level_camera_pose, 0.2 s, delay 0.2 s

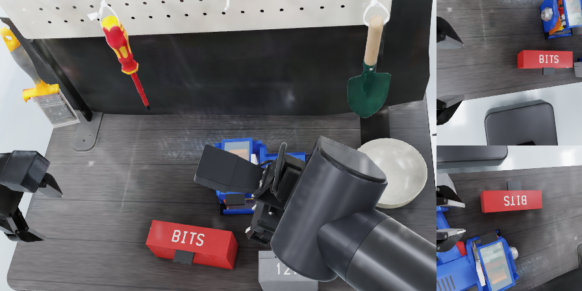R -79 734 310, -39 90 19, 32 -6 94, 31. L -409 688 328, 26 96 -5, -22 0 -98, 66. Camera 856, -16 84 52, 98 19 0
R480684327461590519532494594031 L398672332526596495478500402066

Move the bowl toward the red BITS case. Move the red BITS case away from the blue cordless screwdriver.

R493682330464590526540490591030 L398672332526596495479500402066
